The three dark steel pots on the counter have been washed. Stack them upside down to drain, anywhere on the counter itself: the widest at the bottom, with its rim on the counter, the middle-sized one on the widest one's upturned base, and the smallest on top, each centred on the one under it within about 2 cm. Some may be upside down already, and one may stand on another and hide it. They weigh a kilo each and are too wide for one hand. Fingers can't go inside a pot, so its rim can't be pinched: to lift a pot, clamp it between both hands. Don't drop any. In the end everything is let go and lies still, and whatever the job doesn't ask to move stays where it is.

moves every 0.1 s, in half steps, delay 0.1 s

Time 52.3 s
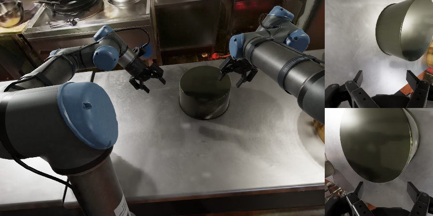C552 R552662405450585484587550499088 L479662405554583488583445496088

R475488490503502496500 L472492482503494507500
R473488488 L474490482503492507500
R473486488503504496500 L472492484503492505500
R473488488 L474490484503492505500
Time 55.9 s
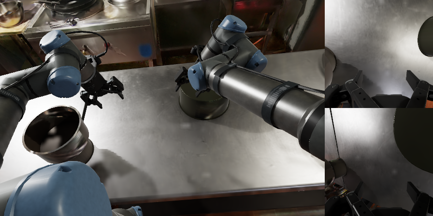C552 R506654388450586493587550503088 L436648377523597509594476523088

R467494489 L474492482499494506500
R467494489503498507500 L474494482497494506500
R467494489503496507500 L474494482497494504500
R467492491503496507500 L472494482497494504500
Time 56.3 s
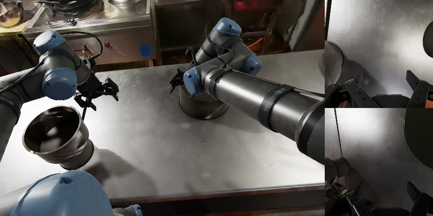C552 R501654387448585494585552505088 L432647373519598509594480527088

R467492491503496507500 L472494482499496504500
R465494491503498507500 L473494480499496504500
R465498489503498507500 L472494482499496504500
R465498489503498505500 L472494482497494504500
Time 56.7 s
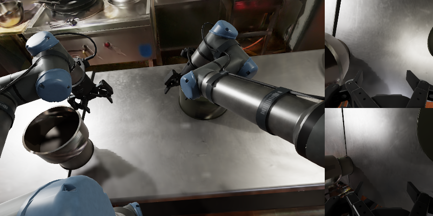C552 R495653385445583494583555507088 L427645370516598509594482530088

R469498492503496505500 L476494484497494504500
R469496492503496507500 L474496482497494504500
R469496492503496507500 L474494482
R465496491503498508500 L473496480499496504500
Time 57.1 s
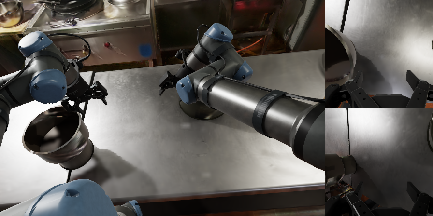C552 R489653384443582495581558510088 L422644367513599508593485533088

R465498491503498507500 L474494482499496504500
R465498491505498509500 L472494482499494504500
R467498489505496507500 L472494482
R467498489505496509500 L472494482498496502500
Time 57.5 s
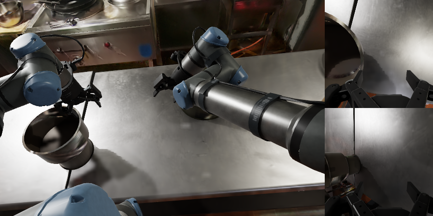C552 R484653382439579496578561513088 L417643364511599508592487536088

R467498489503496507500 L474496482498496502500
R467498491503496508500 L474496484498494502500
R467498491503496507500 L472494484
R467498491505498509500 L472496482500496502500
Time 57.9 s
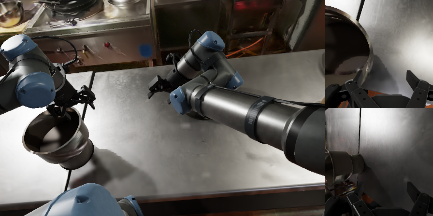C552 R478652381436577496575564516088 L412642361510599508591488539088

R465498491505498509500 L472494482500496502500
R467498491505498509500 L472496482
R465498491505496509500 L472496482500496500500
R467498491505496509500 L472496482500496500500
